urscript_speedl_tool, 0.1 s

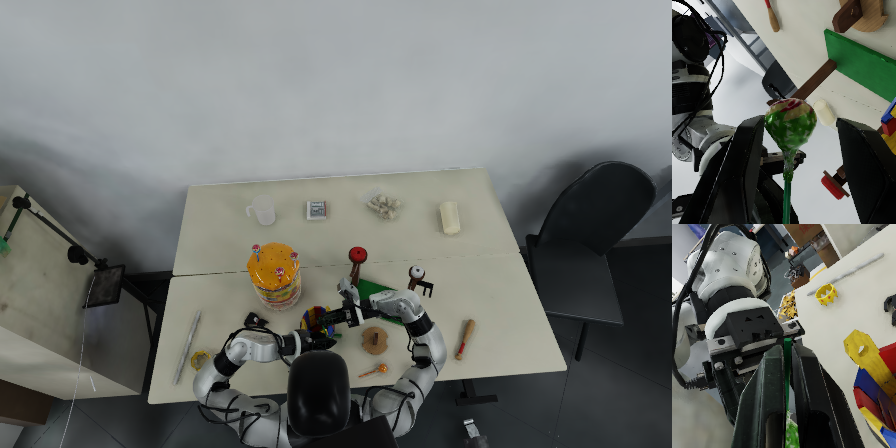R -35 918 335, -96 18 -19, -3 65 76, 3. L -18 967 304, 86 44 25, -50 68 54, 39. Camera 1159, 0 82 57, 100 0 0

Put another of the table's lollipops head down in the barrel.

speedl(in_tool([0.000, 0.000, 0.000, 0.00, 0.00, 0.00]), a=5) # right
rq_move(255) # right
speedl(in_tool([0.000, 0.000, 0.000, 0.00, 0.00, 0.00]), a=5) # left
rq_move(133) # left
